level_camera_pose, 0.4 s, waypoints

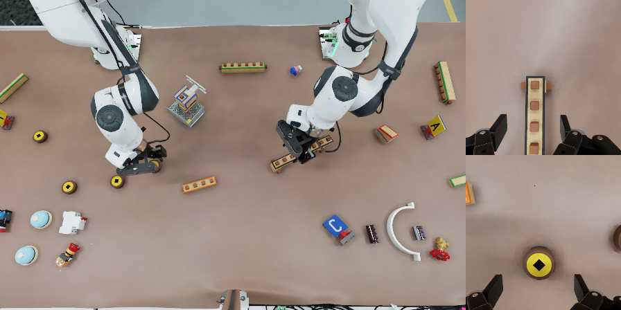R -329 974 341, 0 100 1, -99 0 -17, 86. L 190 935 357, -23 97 -12, -43 1 90, 66. Camera 1038, -2 94 35, 100 2 0
R418743335500600501401500483086 L548734339477597488457501590066

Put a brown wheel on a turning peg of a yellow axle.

R418752334500600500401500483086 L545742338477597488456500590066
